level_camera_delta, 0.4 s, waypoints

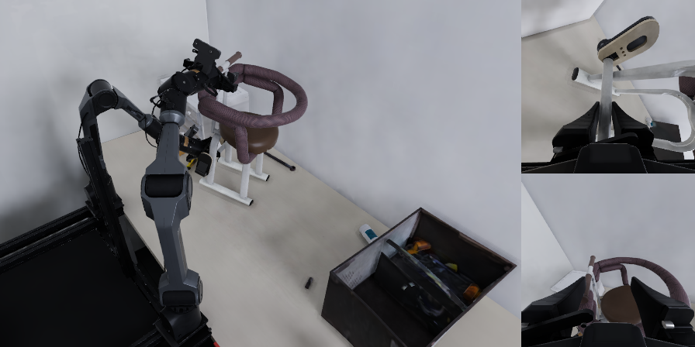R -106 425 1030, 43 15 89, 84 28 -46, 75. L -177 842 1204, 75 58 31, 65 -72 -23, 19. Camera 953, 0 61 79, 100 0 0

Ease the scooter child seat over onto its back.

R500500500500500500499 L507483501503501494481
